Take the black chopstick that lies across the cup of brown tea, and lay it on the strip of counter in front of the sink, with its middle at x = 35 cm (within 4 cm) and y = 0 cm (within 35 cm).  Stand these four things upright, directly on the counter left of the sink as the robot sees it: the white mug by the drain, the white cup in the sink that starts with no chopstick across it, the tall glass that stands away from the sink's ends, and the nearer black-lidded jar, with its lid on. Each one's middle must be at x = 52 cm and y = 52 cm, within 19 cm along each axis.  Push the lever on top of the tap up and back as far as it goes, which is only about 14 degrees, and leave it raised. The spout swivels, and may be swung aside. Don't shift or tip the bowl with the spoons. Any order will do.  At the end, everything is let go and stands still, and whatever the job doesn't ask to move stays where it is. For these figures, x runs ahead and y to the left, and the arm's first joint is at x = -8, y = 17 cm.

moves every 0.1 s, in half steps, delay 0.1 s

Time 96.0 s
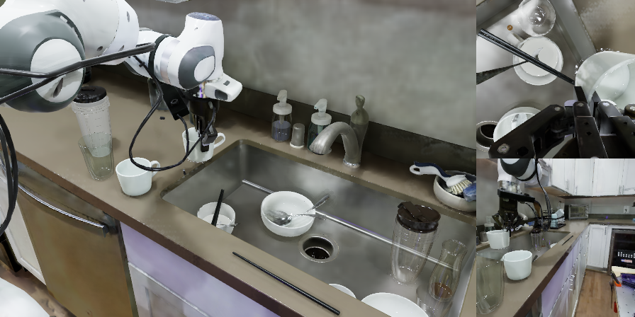C532 R477631475495599511460488591008e430534363

R406490528
R408506527
R417516525
R441518516
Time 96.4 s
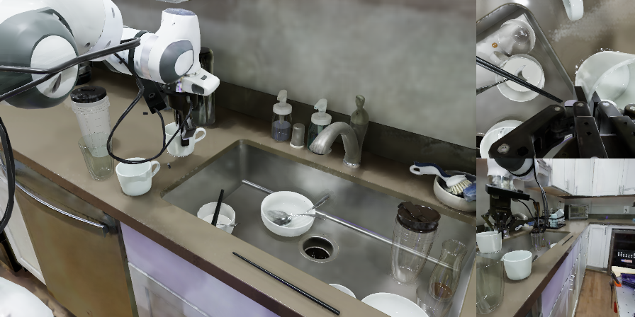C532 R464630480494599511460488591008e427534364

R459532511
R472540508
R477542508
R479540508
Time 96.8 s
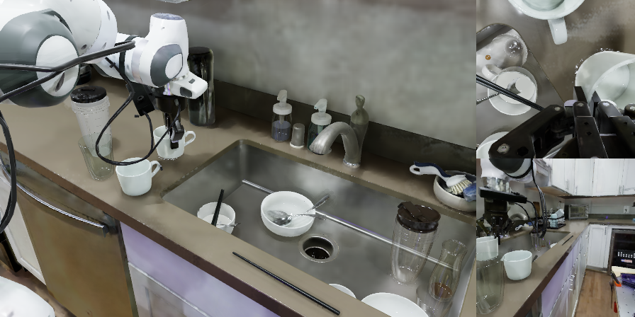C532 R457634482494599509460489591008e427534366

R481534507
R486526506
R491522503
R493520502
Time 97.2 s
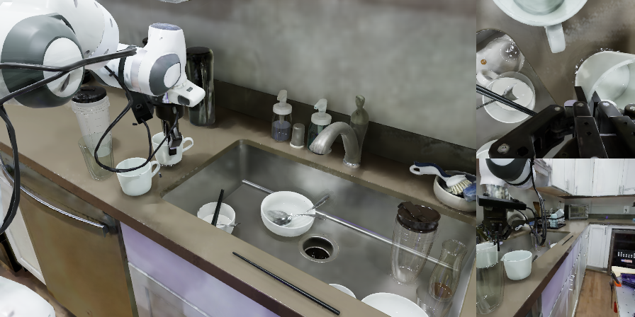C532 R456640482494599509460489591008e427535368

R493520502
R493522502
R493516502
R493510502
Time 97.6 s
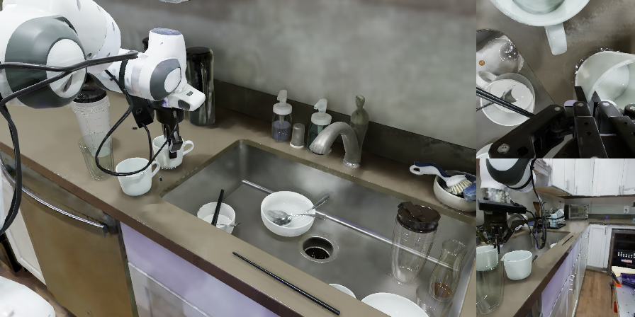C532 R456642483494599509460489591008e427536369

R493504502
R493502502
R494502500
R494500498
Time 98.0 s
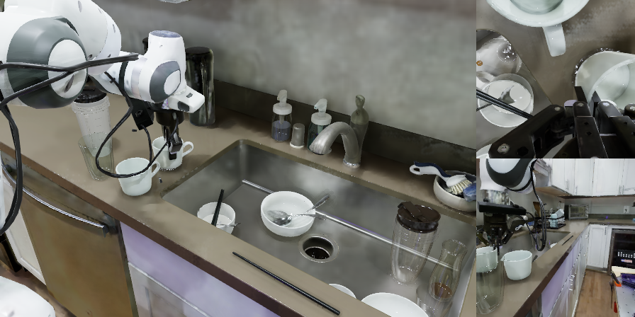C532 R455643483494599510460489591008e427536369

hold
R501498496
R502498494
R502498494
R501496496
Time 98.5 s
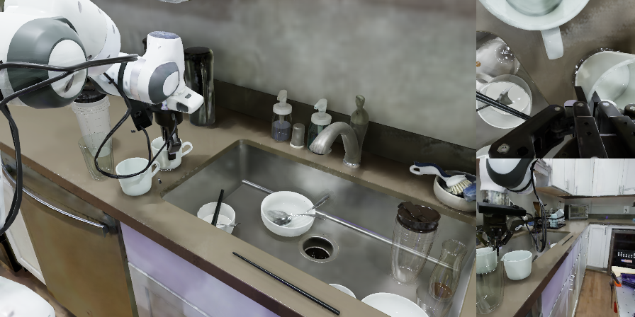C532 R455644483494599510459488591008e427536369

R501496496
hold
hold
hold
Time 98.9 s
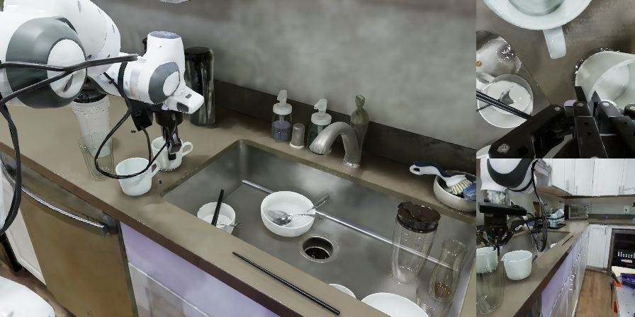C532 R455643483494599510460488591008e427536369

hold
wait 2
R500502500500500500523
R500502500500500500523
R500502500500500500521
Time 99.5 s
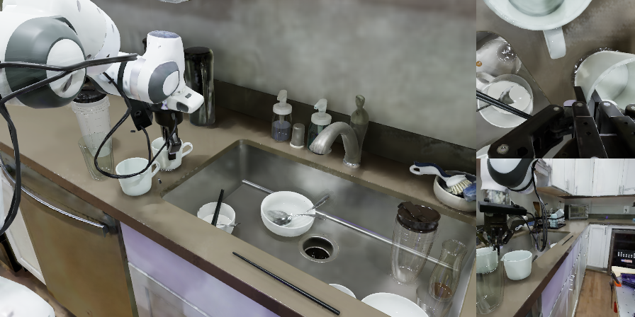C532 R455643483494599510460488591014e427536368

R498506499500500500511
R499512498
R499514498
R498512499
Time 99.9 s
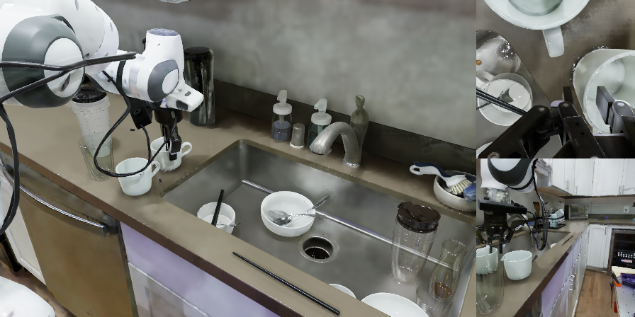C532 R455642483495599511460488591031e427535368

R499508502
R501506504
R501504504
R501504504
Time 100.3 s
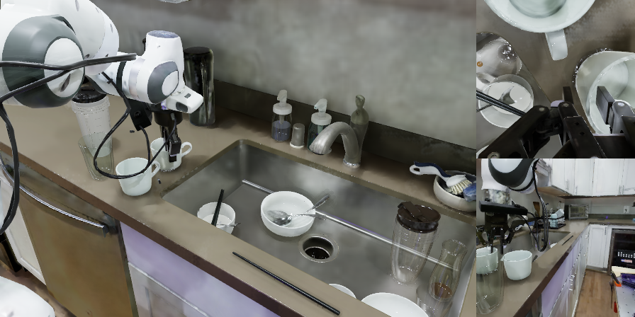C532 R455643482494599511460488591031e427535368

R501502504
R502476501
R503450497
R509422492
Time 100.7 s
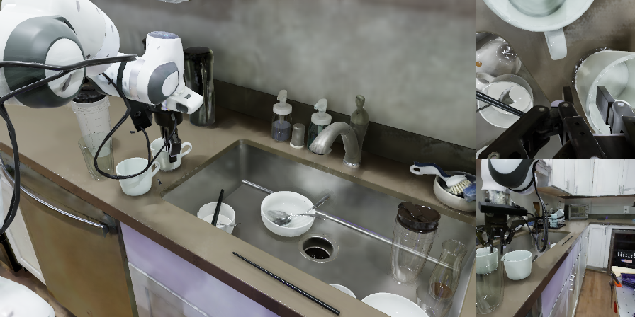C532 R455643483495599511460488591031e427535368

R513402485
R530398476499498498500
R544402471500496494500
R573408463502492486500
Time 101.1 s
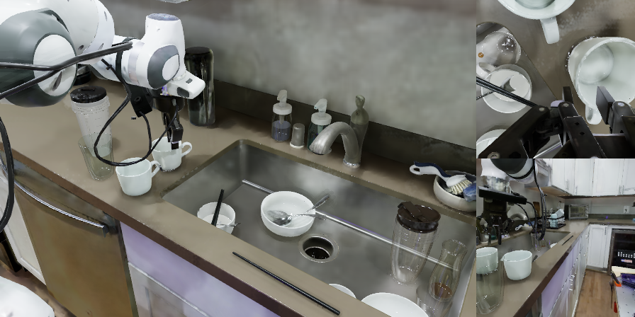C532 R458631483496599514460486591031e426533364

R597412460504488480500
R602422457504488478500
R597432460504490480500
R587442466503490482500
